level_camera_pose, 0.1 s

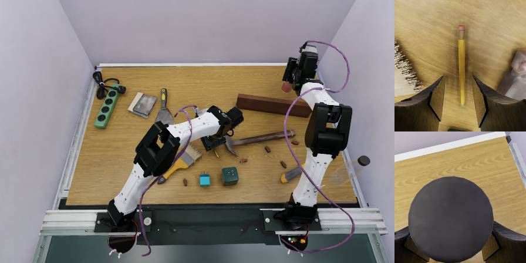R 426 818 763, 21 47 86, 97 1 -24, 54. L 54 925 464, -19 93 32, 88 2 47, 37. Camera 942, 0 87 50, 100 0 0
R607704441521547586597501476054 L513731366481593532588502547037

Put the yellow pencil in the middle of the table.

R607710441521550584597500476013 L514736367480592533588502547036
